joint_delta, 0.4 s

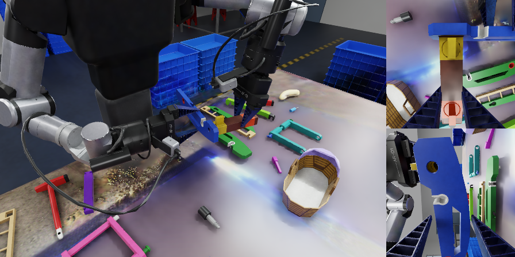R joints -3 -25 25 -103 -113 49 -96, 281 60 141, 29 96 0, 0 0 -100, 71. L joints -78 60 -60 -95 96 83 142, 387 128 167, -7 -25 -97, -96 28 0, 32. Camera 720 -321 550, -61 51 -60, 64 77 0

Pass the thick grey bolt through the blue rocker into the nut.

R519481481491479519489501 L500500500500500500500468
